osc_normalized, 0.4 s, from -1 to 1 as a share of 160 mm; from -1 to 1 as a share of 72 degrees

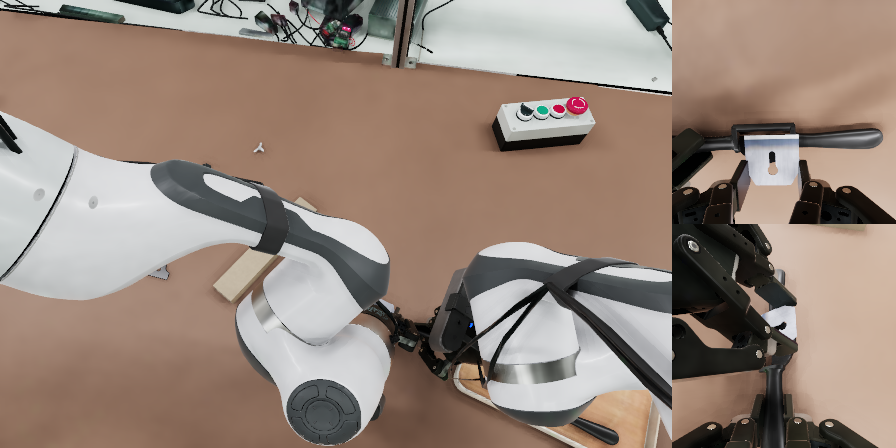R 362 -97 16, 16 55 -82, 96 -28 0, 20. L 389 -30 38, 56 -16 -81, 30 96 2, 44. Camera 158 5 771, 45 8 -89, 17 -98 0

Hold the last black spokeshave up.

[0.001, -0.002, 0.005, 0.000, 0.000, 0.000, 1.00, 0.000, -0.024, -0.008, -0.008, -0.007, -0.003, 0.89]
